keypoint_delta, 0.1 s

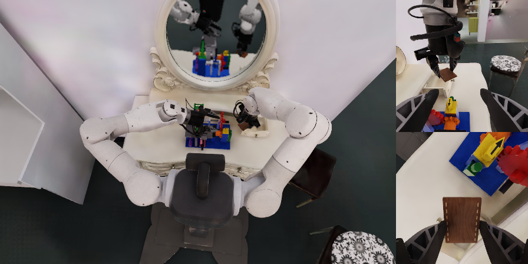R 268 1073 621, 1 100 8, -57 -6 82, 45. L 99 981 565, 90 43 -1, -3 5 -100, 61. Camera 1242, 1 88 47, 100 -1 0

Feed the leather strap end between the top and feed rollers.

R490491494471498536525503464 L500500500500500495500500504
